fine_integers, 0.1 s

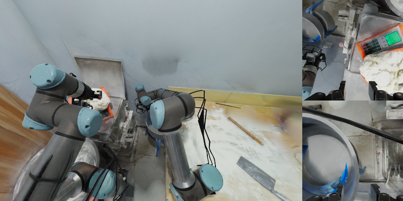R 605 65 -31, -6 -11 -99, 21 97 -12, 46. L 372 329 431, 51 -2 -86, -1 100 -3, 40. Camera -73 44 901, 66 -4 -75, -5 -100 1
60505,6481,-3076,-3276,-30709,1815,4625,37169,32871,43082,-226,26069,-316,3966

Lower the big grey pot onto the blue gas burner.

60359,6971,7690,-3318,-31098,559,4635,37169,32871,43094,-224,26057,-312,3965
